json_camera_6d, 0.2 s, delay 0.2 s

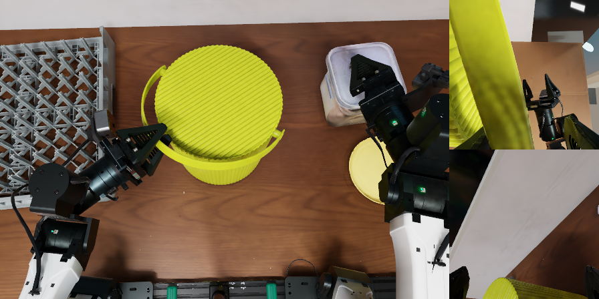R 245 -132 607, -21 -81 55, 55 36 75, 79. L -109 -25 600, 79 -59 18, -3 -33 -94, 45. Camera 885, 0 -32 -95
{"right": {"position": [0.245, -0.132, 0.607], "rotation": [0.810, -0.460, -0.364, 0.546, 0.364, 0.755], "gripper": 0.079}, "left": {"position": [-0.109, -0.025, 0.600], "rotation": [-0.613, -0.741, 0.274, -0.027, -0.327, -0.945], "gripper": 0.045}}

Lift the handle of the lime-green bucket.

{"right": {"position": [0.223, -0.121, 0.578], "rotation": [0.946, -0.259, -0.195, 0.285, 0.376, 0.882], "gripper": 0.079}, "left": {"position": [-0.076, -0.064, 0.553], "rotation": [-0.718, -0.658, 0.227, -0.027, -0.299, -0.954], "gripper": 0.045}}
